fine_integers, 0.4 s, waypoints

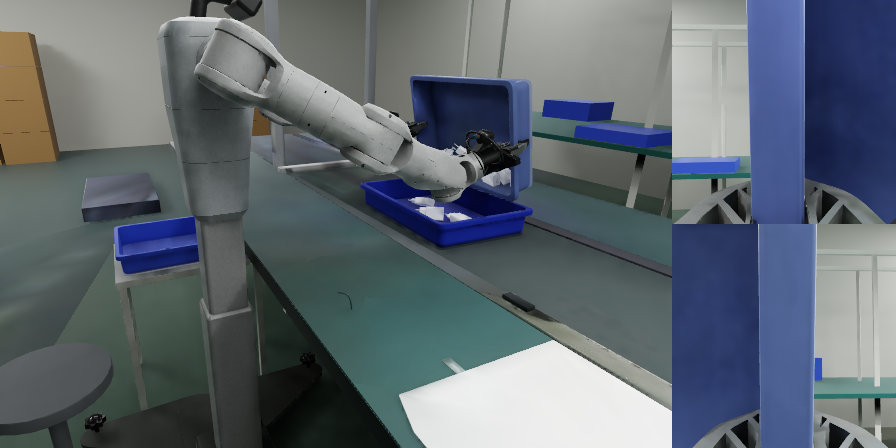R 743 -212 265, 96 -5 28, -5 -100 0, 10. L 766 245 269, 96 -5 28, -5 -100 0, 11. Camera -208 -1035 455, 41 85 -34, 90 -44 0
74286,-21165,26451,18602,-403,24805,1025,76556,24525,26872,18578,-463,24844,1085

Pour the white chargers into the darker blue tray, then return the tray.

70660,-21051,28642,15758,-300,26631,26,72938,24626,28709,15819,-393,26677,26
